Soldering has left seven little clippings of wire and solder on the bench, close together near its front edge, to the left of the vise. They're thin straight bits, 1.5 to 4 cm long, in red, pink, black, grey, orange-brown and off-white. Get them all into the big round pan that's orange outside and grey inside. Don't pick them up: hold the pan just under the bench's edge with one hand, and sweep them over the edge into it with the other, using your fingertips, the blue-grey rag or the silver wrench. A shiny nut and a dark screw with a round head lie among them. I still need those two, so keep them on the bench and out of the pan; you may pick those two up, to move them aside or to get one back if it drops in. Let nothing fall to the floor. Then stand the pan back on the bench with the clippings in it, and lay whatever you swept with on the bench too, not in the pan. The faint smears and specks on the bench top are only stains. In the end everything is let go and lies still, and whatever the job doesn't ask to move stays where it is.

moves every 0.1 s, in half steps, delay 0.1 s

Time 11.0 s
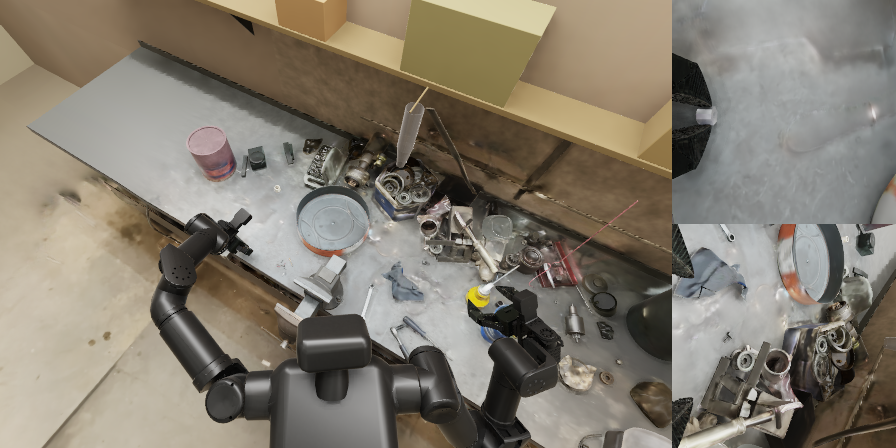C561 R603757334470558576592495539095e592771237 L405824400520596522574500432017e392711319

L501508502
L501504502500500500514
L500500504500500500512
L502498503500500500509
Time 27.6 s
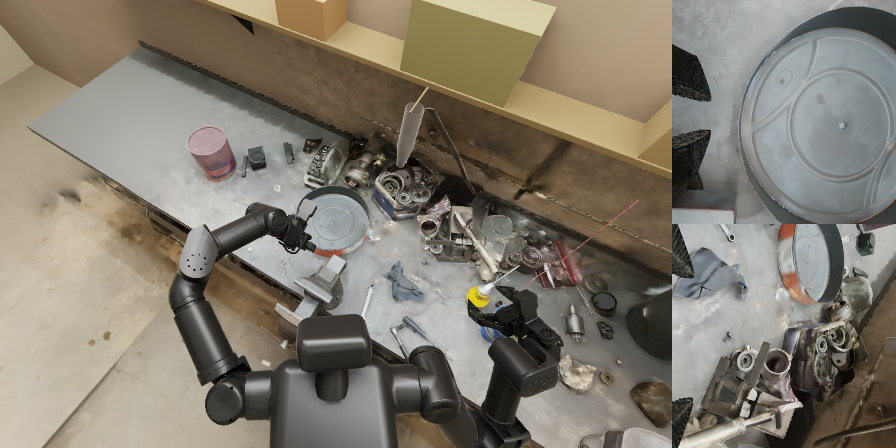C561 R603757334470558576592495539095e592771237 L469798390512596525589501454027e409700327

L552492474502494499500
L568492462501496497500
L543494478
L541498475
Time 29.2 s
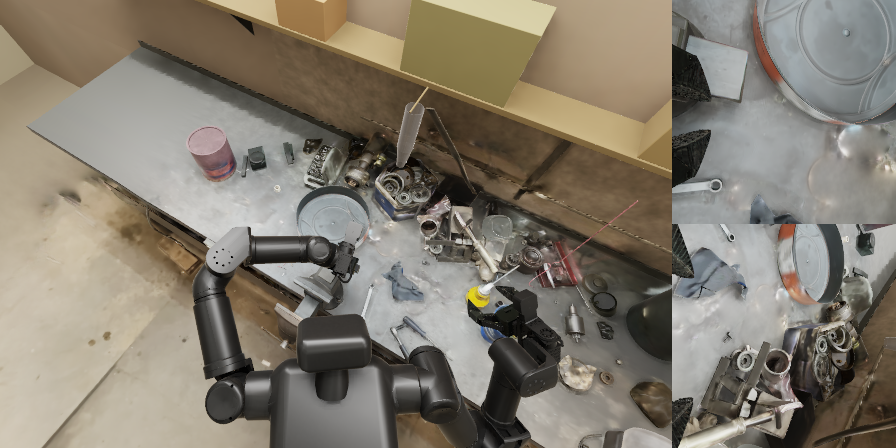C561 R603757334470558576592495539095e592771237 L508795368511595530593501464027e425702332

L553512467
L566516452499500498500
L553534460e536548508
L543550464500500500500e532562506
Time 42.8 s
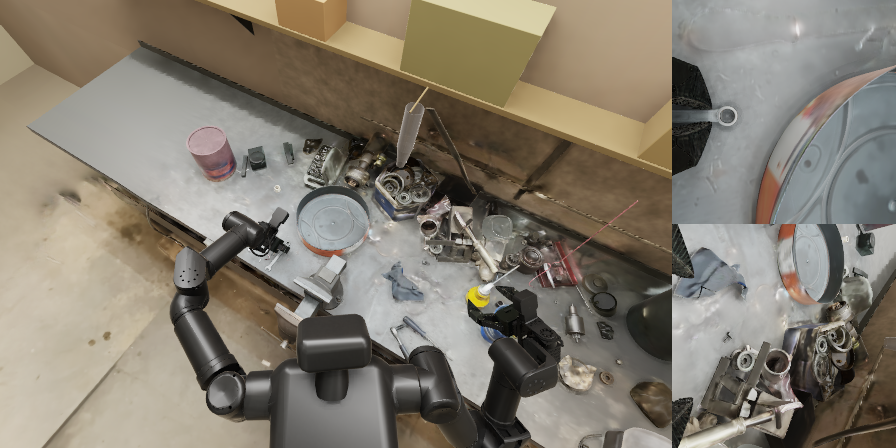C561 R603757334470558576592495539095e592771237 L442826403520594527583499444012e399724323

L481500507
L485504507499496503490
L488504507
L489502505
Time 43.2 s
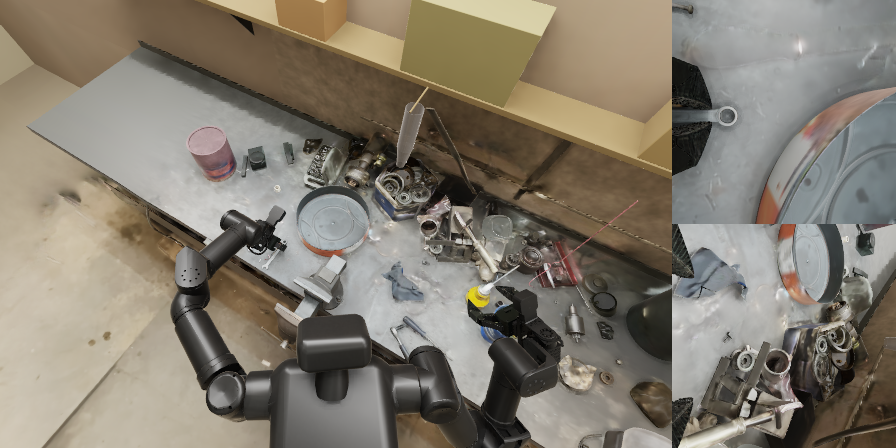C561 R603757334470558576592495539095e592771237 L438826405518594528584500446012e400724323

L489502505
L485502507500498500490
L485502507
L488502503
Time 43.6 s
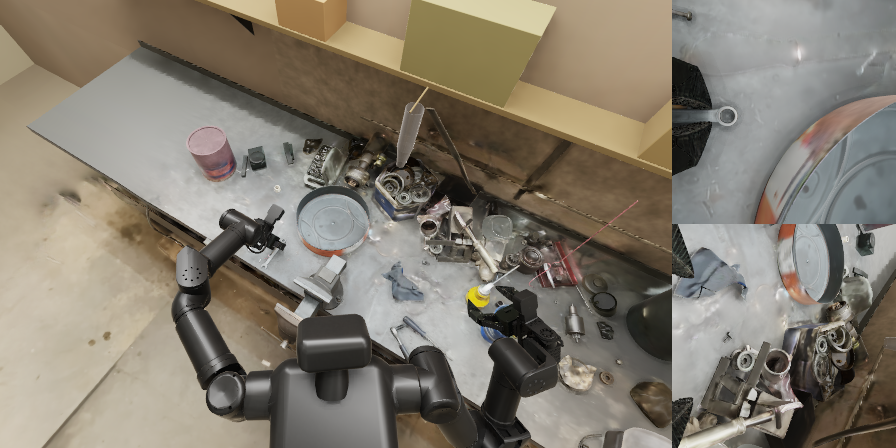C561 R603757334470558576592495539095e592771237 L437826406518594528584499447012e401724324

L491502501
L493502500
L493502500
L493500500
L500500500
hold
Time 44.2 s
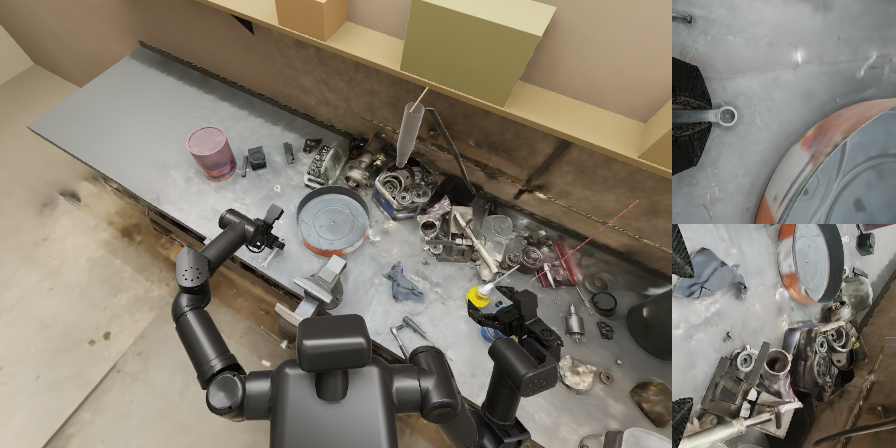C561 R603757334470558576592495539095e592771237 L437826406518594528585499447012e401724324

hold
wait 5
L507494496500506500490
L514488492500512500490
L516482492500524500490
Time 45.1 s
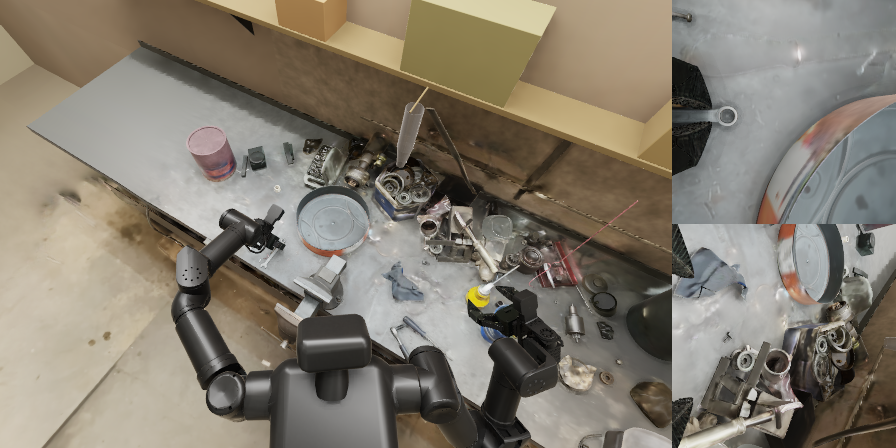C561 R603757334470558576592495539095e592771237 L438826406519594527583500444012e401724324

L515480498501532502490
L513484499504534502490
L518490498507536500490
L514494496507536500490
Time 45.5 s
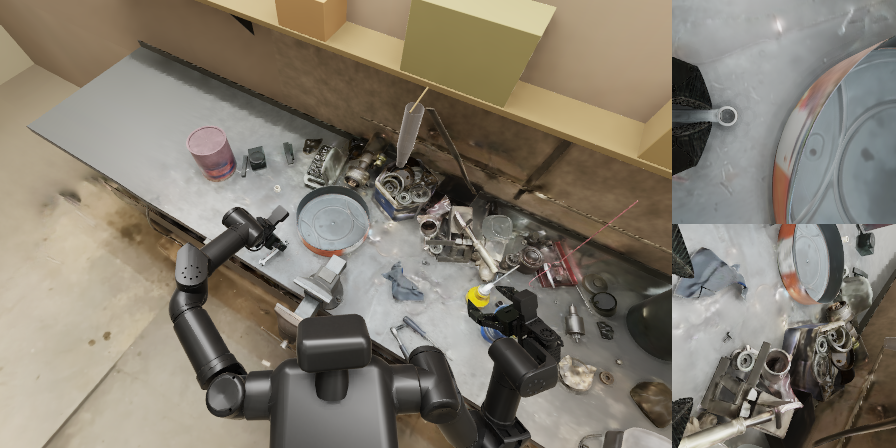C561 R603757334470558576592495539095e592771237 L441824404524594524568501427012e400721324

L510496494506534501490
L513494494507534500490
L511494495507536500490
L511496495507536500490
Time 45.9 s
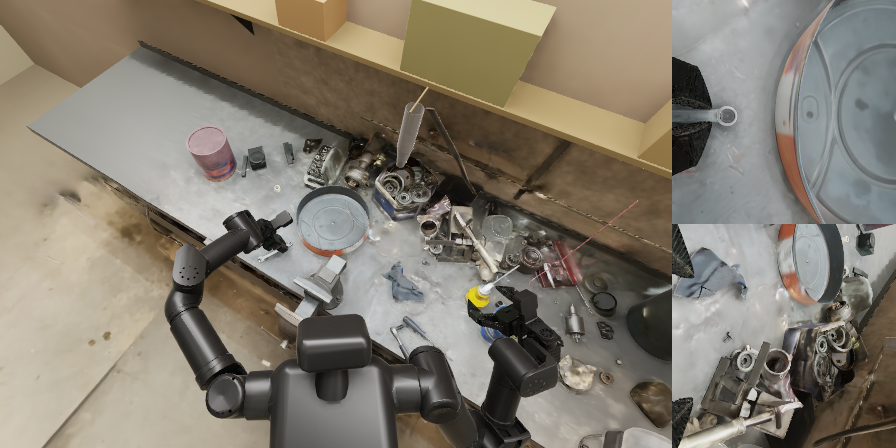C561 R603757334470558576592495539095e592771237 L444824403529593521546505411012e398719323

L512494497507534500490
L511494495507534500490
L511494495507534500490
L510496496507534500490
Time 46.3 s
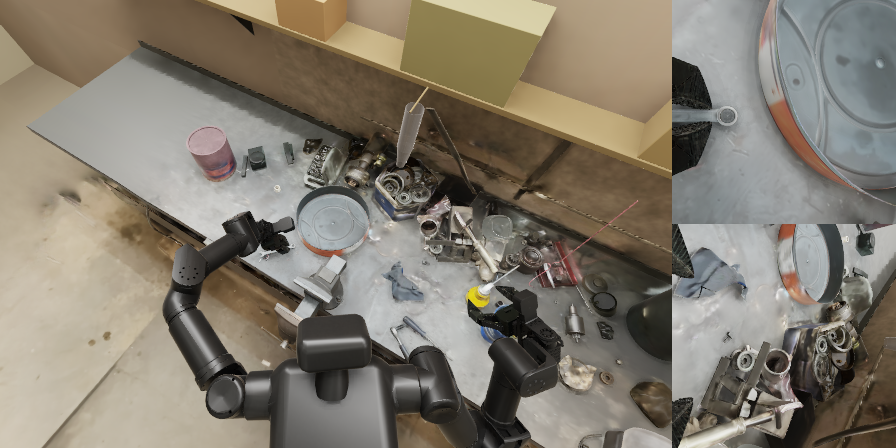C561 R603757334470558576592495539095e592771237 L447823401534592517521510403012e397719322

L508496497508534502490
L508496497508534502490
L512494497507534500490
L512496500507534500490
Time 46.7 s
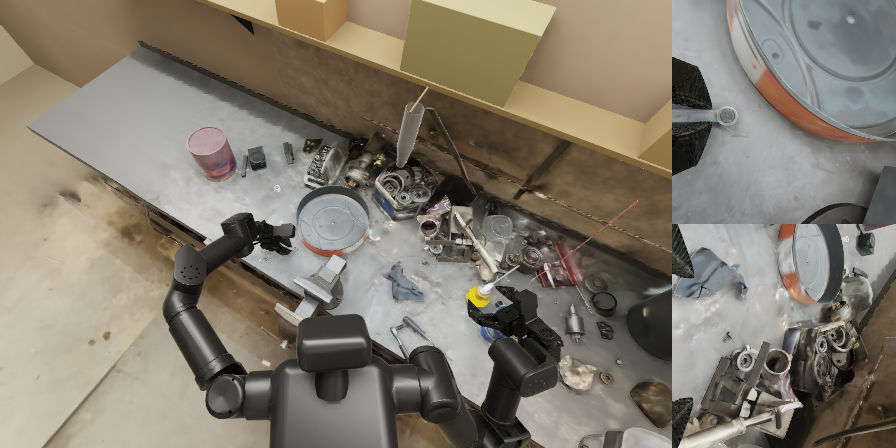C561 R603757334470558576592495539095e592771237 L449823400538592513495516401012e397719322

L512498497506534501490
L512498497506534501490
L511498498507534500490
L511498498507534500490
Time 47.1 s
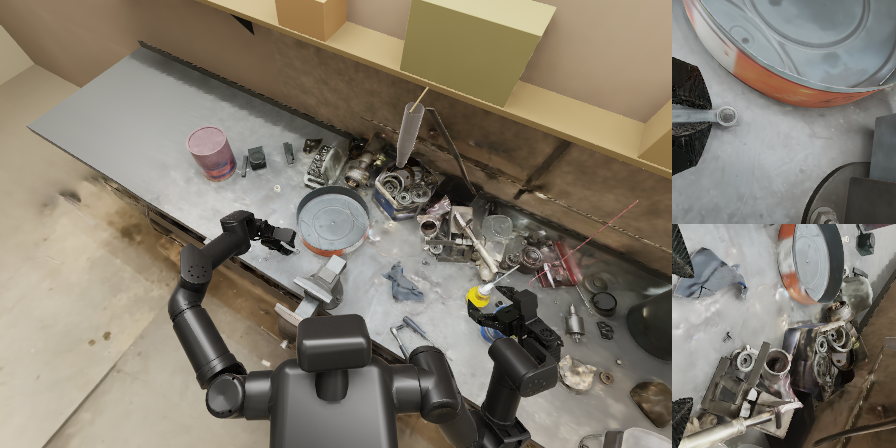C561 R603757334470558576592495539095e592771237 L451823398540591507469520407012e400721324

L510498496508534502490
L511502498507530500490
L509504499504526500490
L504504502503512501490
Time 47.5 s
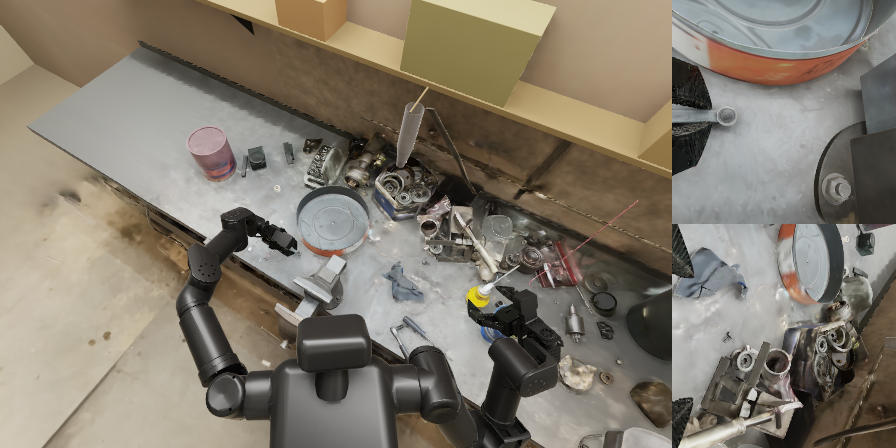C561 R603757334470558576592495539095e592771237 L453823397541591501448524418012e404724326

L501502506
L500504504
L502508503
L504508502500502500490
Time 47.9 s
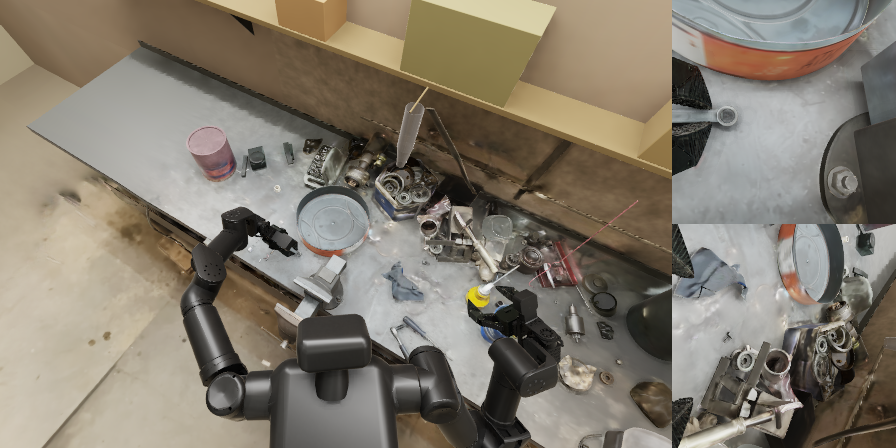C561 R603757334470558576592495539095e592771237 L453825397540591501446524420012e406726326

L504504502
L502502503500500500514
L501500502500500500509
L500500500501500502507
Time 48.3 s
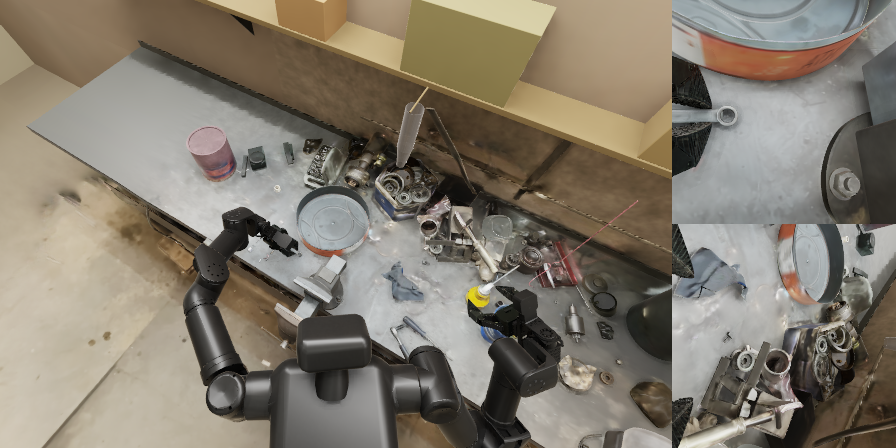C561 R603757334470558576592495539095e592771237 L454825397541591500445525420016e408727327

hold
hold
hold
hold
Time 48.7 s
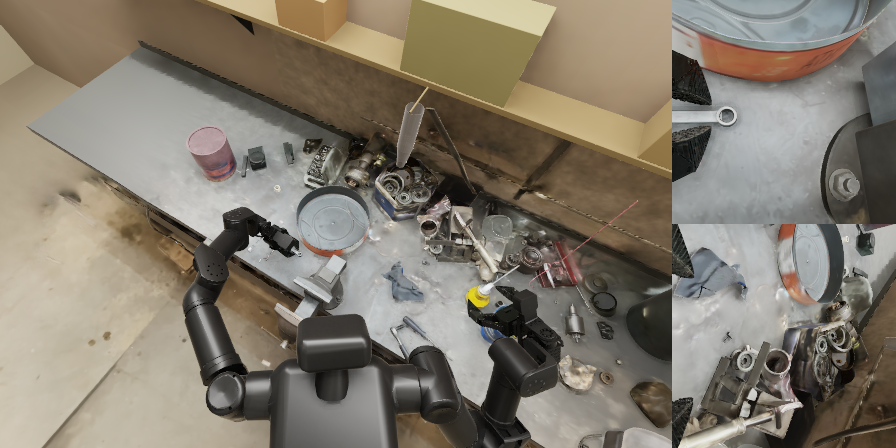C561 R603757334470558576592495539095e592771237 L454825397540592501445525420020e407727327

hold
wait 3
L500482500
L500464500
L490454506497488499514
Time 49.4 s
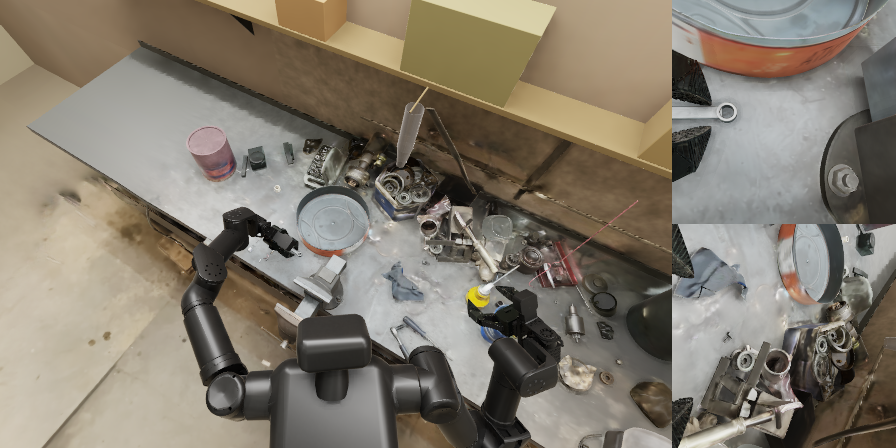C561 R603757334470558576592495539095e592771237 L453824397539592500445524420020e406725326

L480456510494476499514
L472474508493470500511
L472488508491468501500
L470494505491466501500
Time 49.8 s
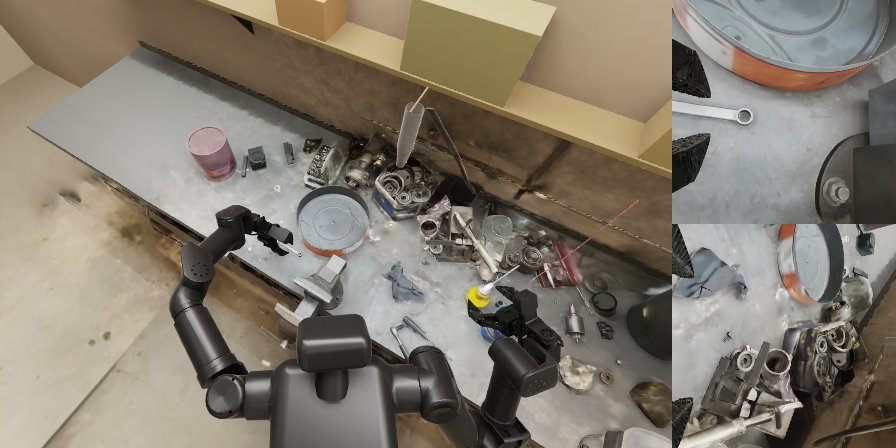C561 R603757334470558576592495539095e592771237 L448818398538592502460519410034e400719324

L471494506491466501500
L471494506491466501500
L472494508491468501500
L470494509491468501500
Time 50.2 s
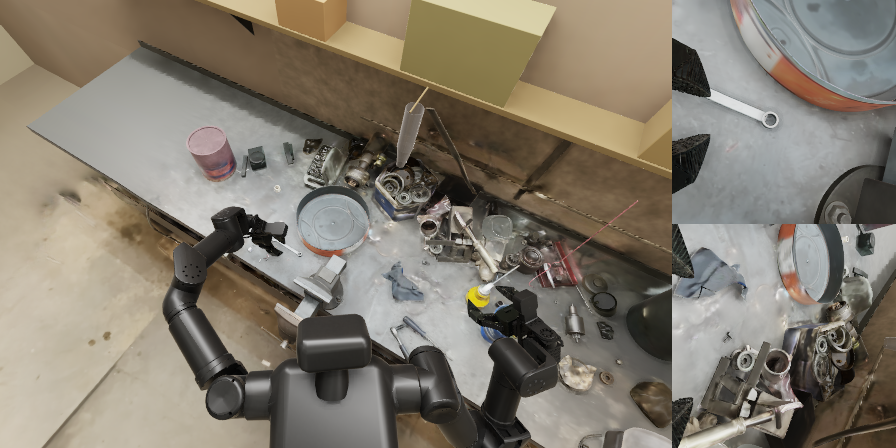C561 R603757334470558576592495539095e592771237 L441819398536593505484511402034e397717322

L470494509491466501500
L470494509491466501500
L470494509492466503500
L470492509492466503500
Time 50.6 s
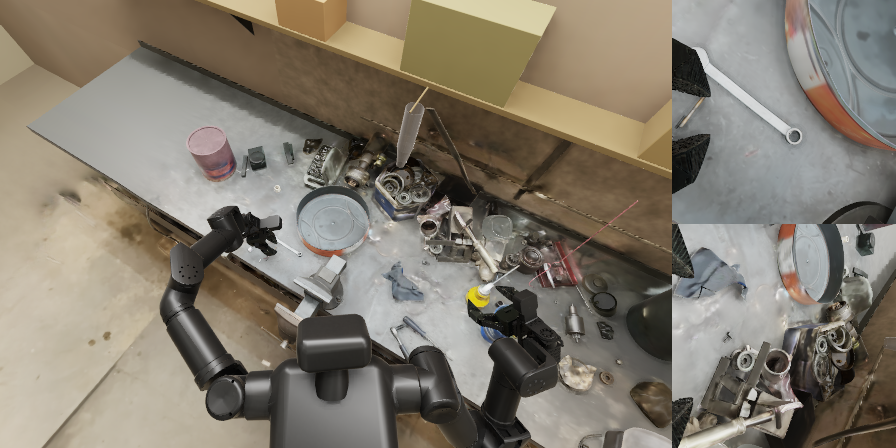C561 R603757334470558576592495539095e592771237 L433819399532594506509503400034e396716322

L473492510491466501500
L471492513493466500500
L471494513494466501500
L471496511492466503500
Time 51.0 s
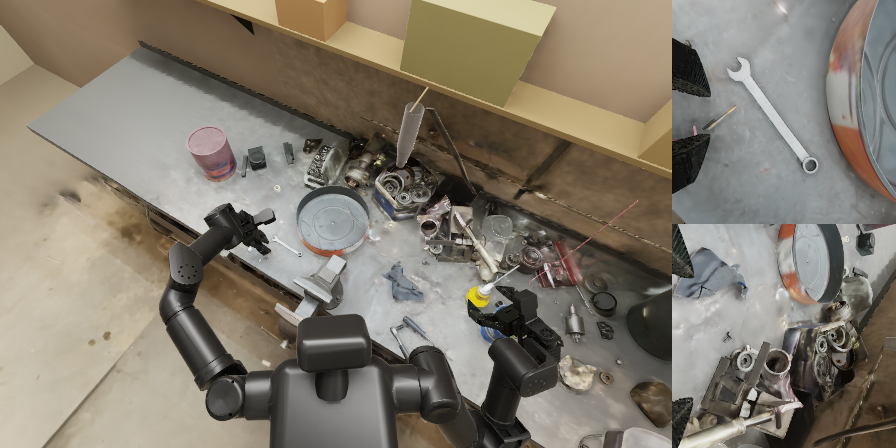C561 R603757334470558576592495539095e592771237 L426819400529595507534496406034e396715322

L472494512491468501500
L472494512491466501500
L471496511491466501500
L471498511492466503500
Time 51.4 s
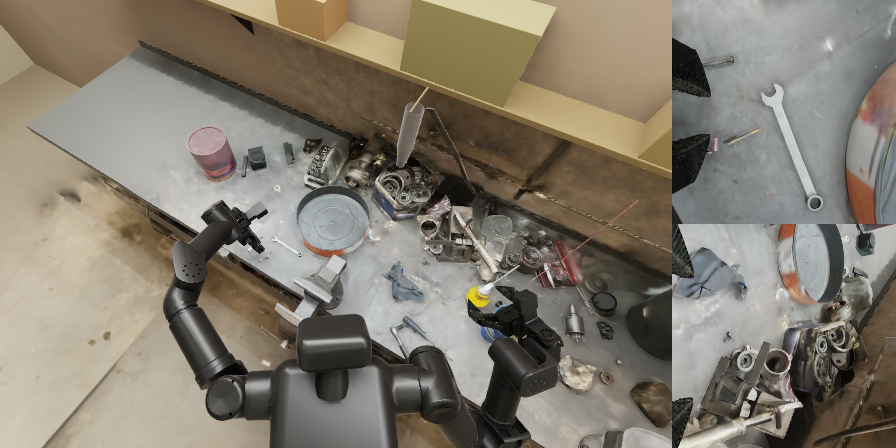C561 R603757334470558576592495539095e592771237 L419819400525597506557490418034e399715323

L471498511494468501500
L487496510497480499500
L489496509497484499500
L488498507496482500500
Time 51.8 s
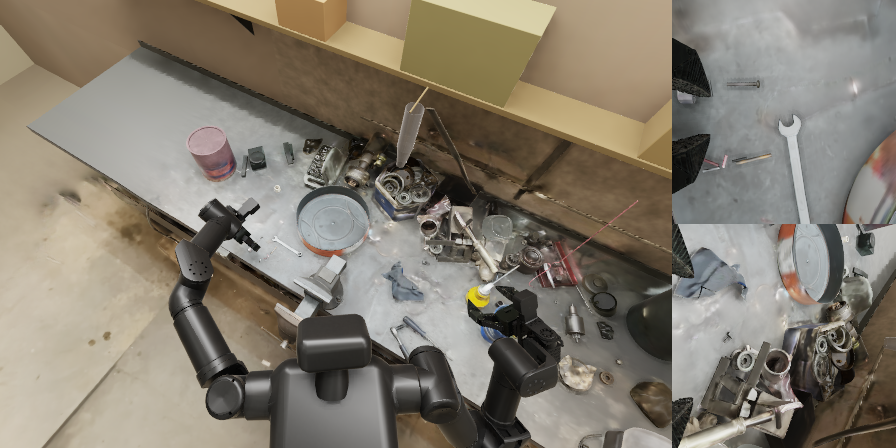C561 R603757334470558576592495539095e592771237 L413819401523597506572487431034e402717325

L488498507496482500500
L493498507497486499500
L500496507499492498500
L500496507499494498500
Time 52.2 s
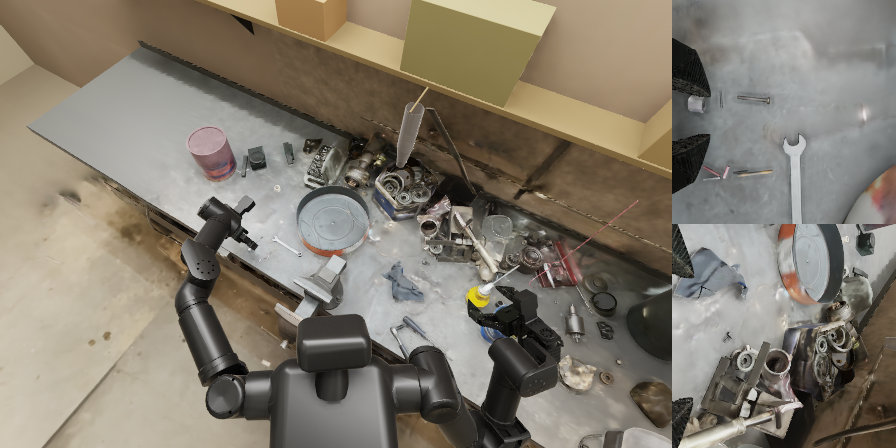C561 R603757334470558576592495539095e592771237 L410819402521598505579486440034e405719327

L499498506499492498500
L496498505498490501500
L494498506498488501500
L500498507499490498500
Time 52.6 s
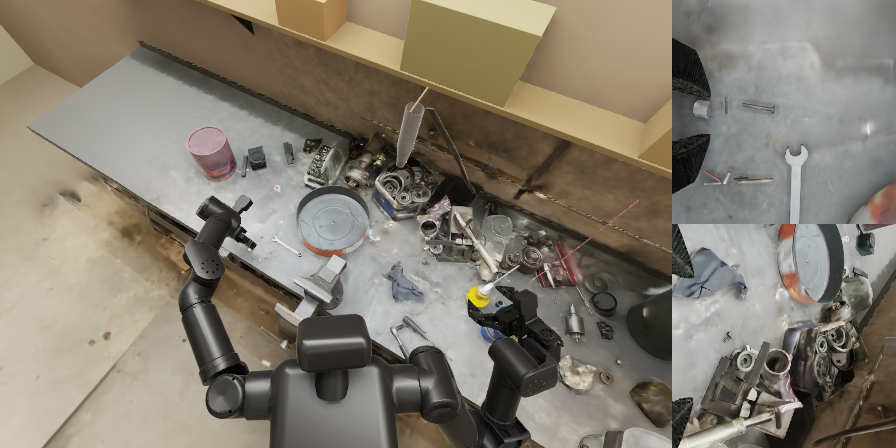C561 R603757334470558576592495539095e592771237 L408819402520598505582486445034e407720328

L500498504
L505498504
L508498505
L508498505
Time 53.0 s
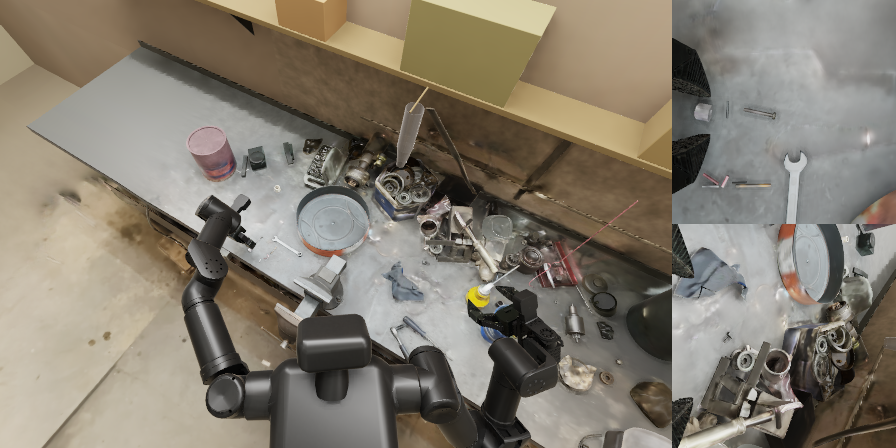C561 R603757334470558576592495539095e592771237 L407819402520598504584485448034e409721328

L508496505
L505498504
L502498503
hold
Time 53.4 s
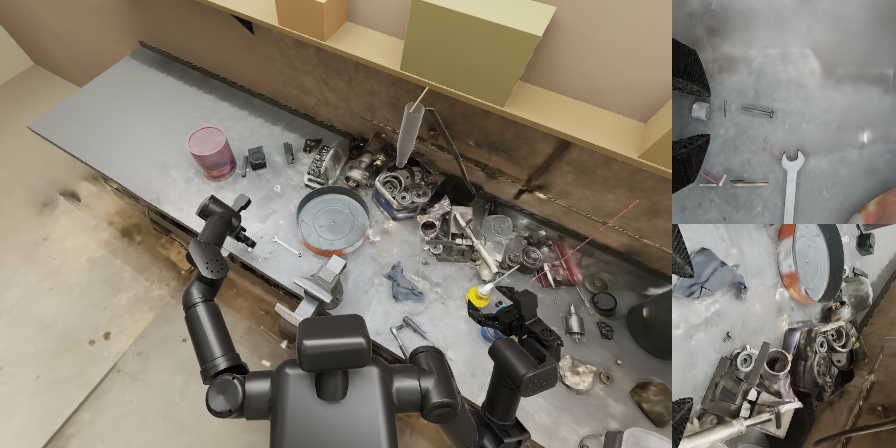C561 R603757334470558576592495539095e592771237 L408819402521598505584485448034e410721328

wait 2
L501504502500500504500
L502508503500502507500
L506510501498502508500
L501510502499500510500
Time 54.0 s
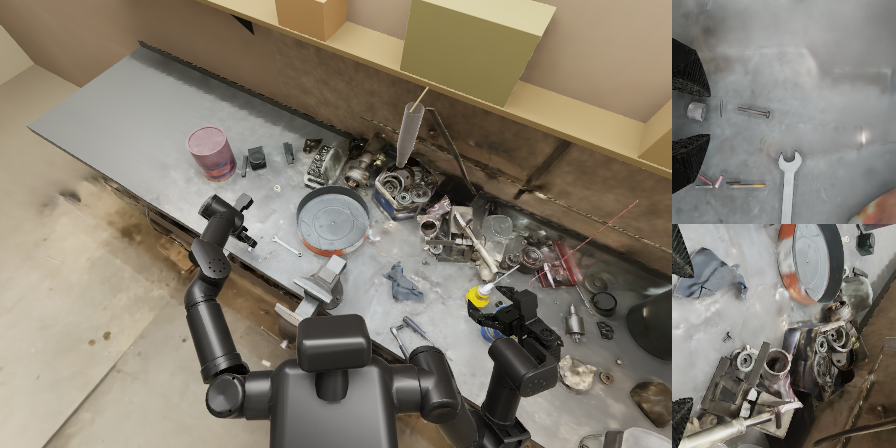C561 R603757334470558576592495539095e592771237 L409820403518598505584487447034e411721329

L498510501499500510500
L500510500499500510500
L498510501500500507500
L500508500499500506500
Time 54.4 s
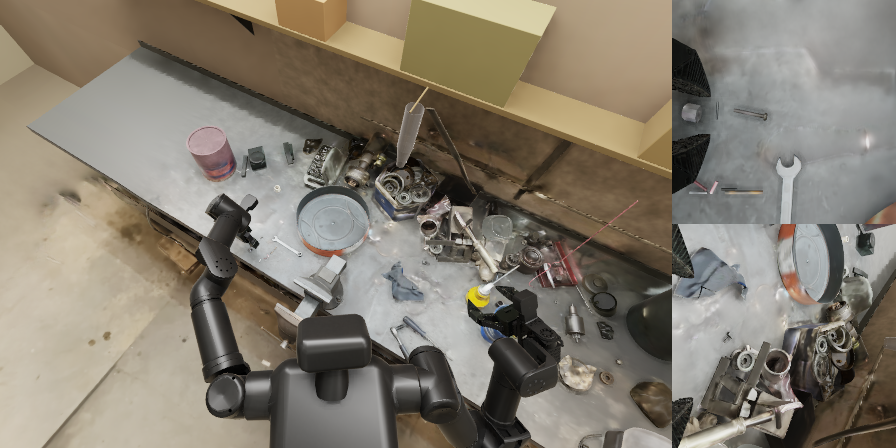C561 R603757334470558576592495539095e592771237 L409822404512599505585493447034e415722330

L498510501500500507500
L500512500500500507500
L497508499
L497508499
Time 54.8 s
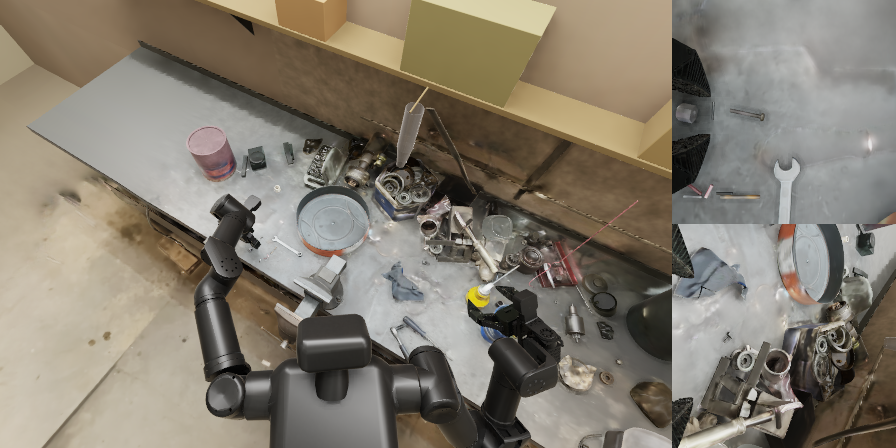C561 R603757334470558576592495539095e592771237 L409824404508600505585496447034e417724331

L494510499
L497512499
L497508499
L499506498
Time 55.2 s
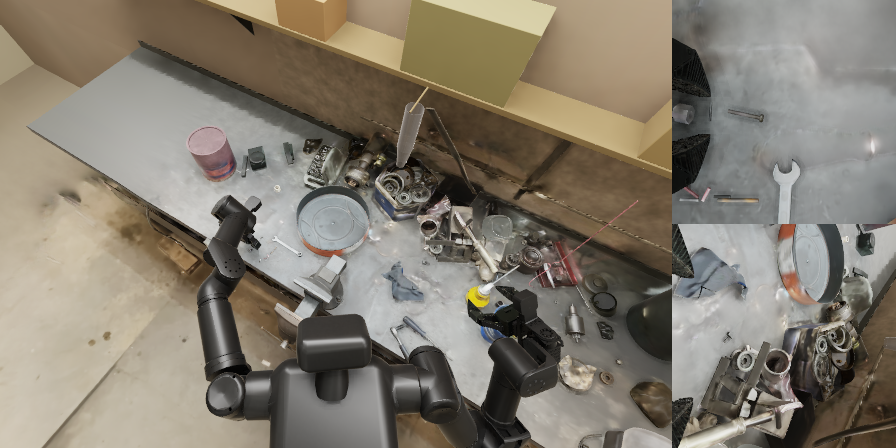C561 R603757334470558576592495539095e592771237 L409825404508600505585496448034e419725331

L497506499
L497508499
L497508499
L497506499
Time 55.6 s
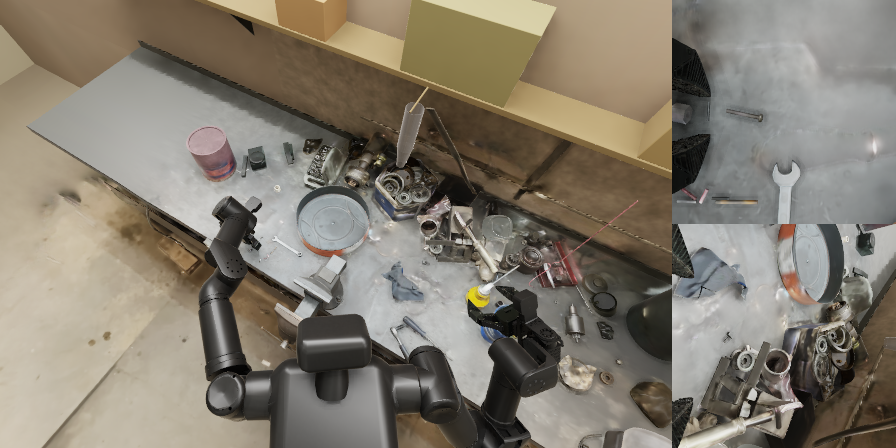C561 R603757334470558576592495539095e592771237 L409826404508600505585496448034e420727331

L497506499
L497506499
L500500500
hold
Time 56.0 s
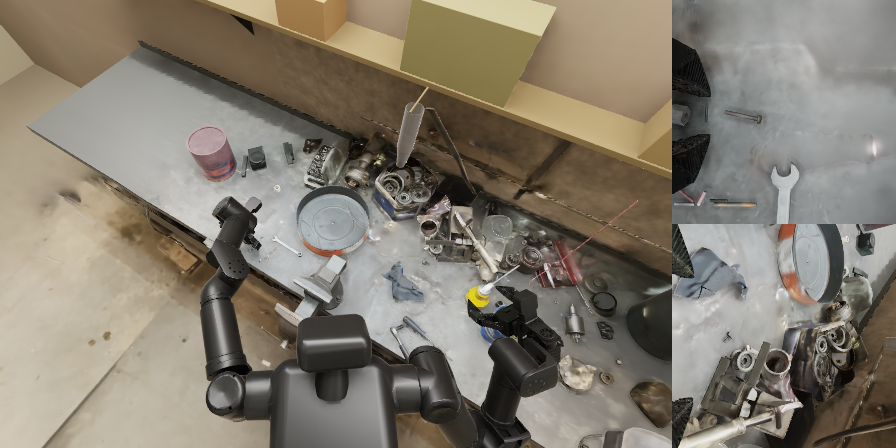C561 R603757334470558576592495539095e592771237 L409827405508600505585496448035e420727331

hold
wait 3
L500502496
L501502494
L505502492
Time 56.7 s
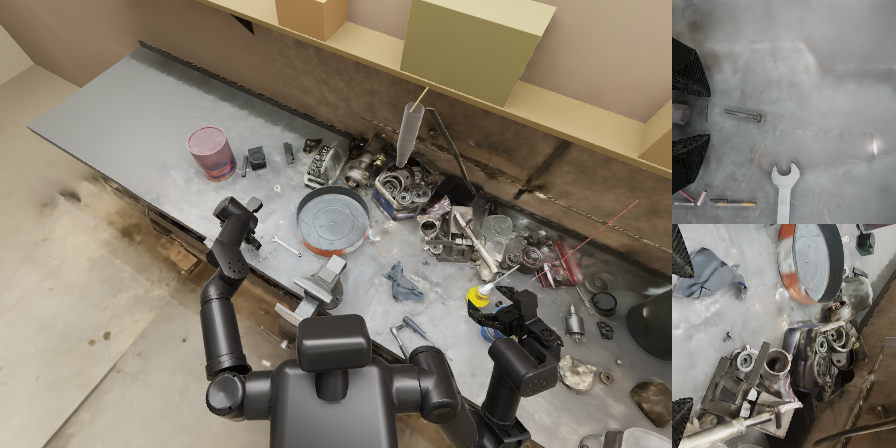C561 R603757334470558576592495539095e592771237 L409827404507600505585497447035e420727331

L509502492
L514500492
L518500491
L519500493
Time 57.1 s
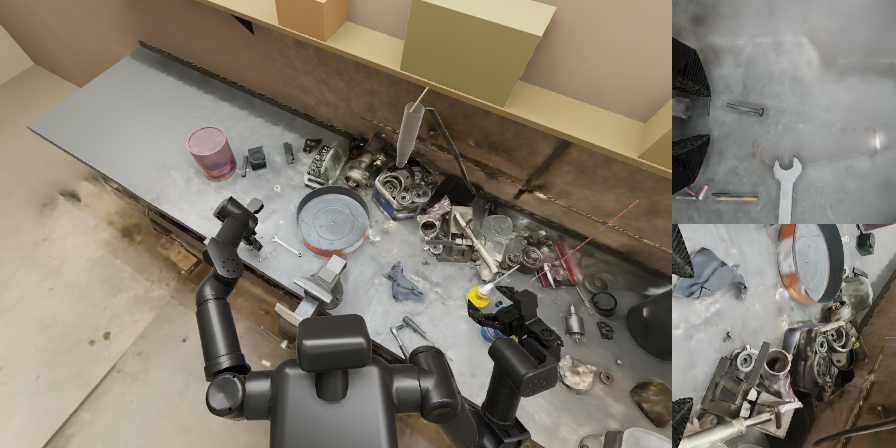C561 R603757334470558576592495539095e592771237 L411827403506600505585497448035e417725331

L517504494
L517502494
L514500496
L516500495
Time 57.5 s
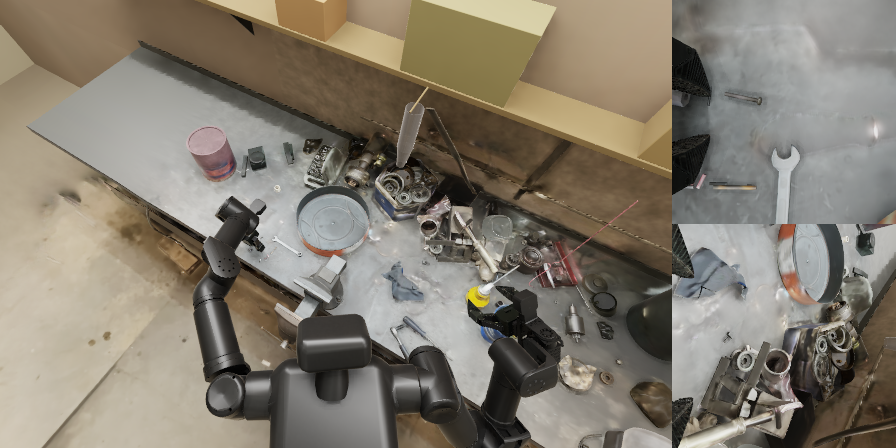C561 R603757334470558576592495539095e592771237 L413827402506600505585497448035e416723330

L513502494
L513502494
L513500494
L513500494
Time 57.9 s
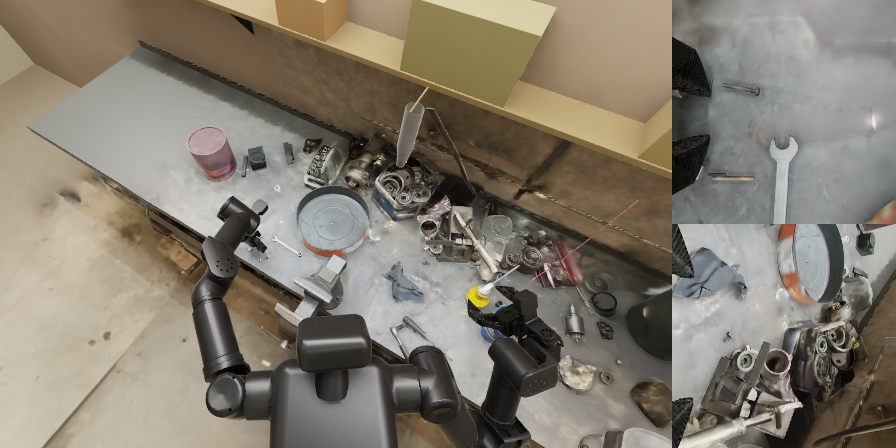C561 R603757334470558576592495539095e592771237 L415827402506600505585497448035e415723330

L511500495
L508500497
L504500500
hold
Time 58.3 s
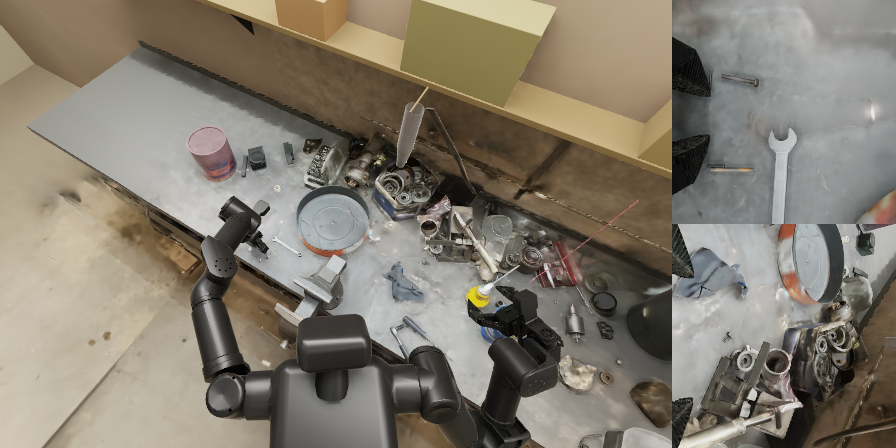C561 R603757334470558576592495539095e592771237 L416827401507600505585497447035e415722330

hold
L500500500
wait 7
L496492505
L491482508
L483484518
L480492522499500503500
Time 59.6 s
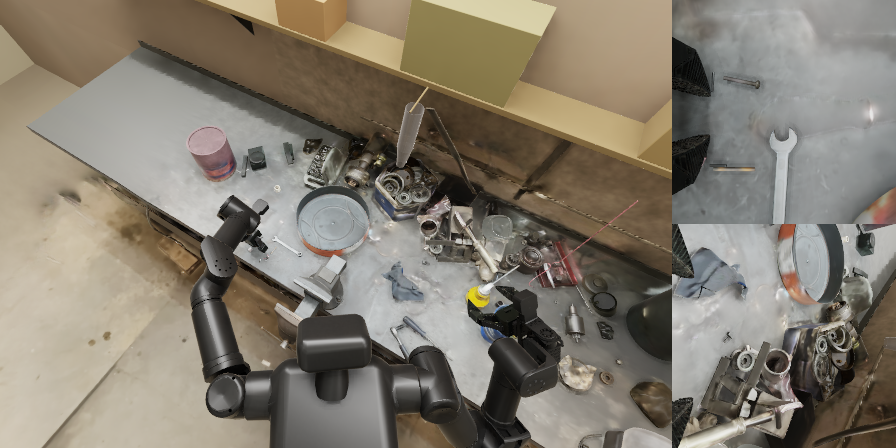C561 R603757334470558576592495539095e592771237 L416825402508600504585495447035e416722330

L481502519e547530508
L483504515
L485504510
L488504507
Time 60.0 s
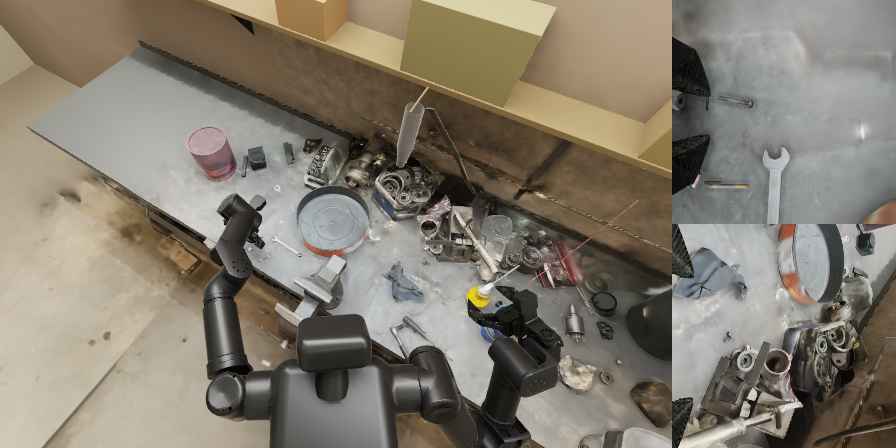C561 R603757334470558576592495539095e592771237 L413825405507600503585496447035e424727332

L492508505
L495508503e534528498
L496508500e520518497
L479506504499502510500
